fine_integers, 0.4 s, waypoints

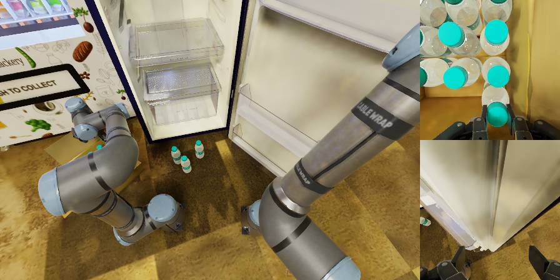R 151 -451 723, 48 1 -88, -1 -100 -2, 88. L 352 610 163, 0 0 -100, 61 79 0, 30. Camera -179 -5 1087, 52 4 -85, 5 -100 -1
15101,-45082,72306,-30312,234,-7745,8756,35165,61045,16338,10157,29692,29,2982

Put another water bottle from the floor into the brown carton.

15102,-45083,72305,-30312,234,-7745,8760,35166,61045,16372,10168,29725,4,4482
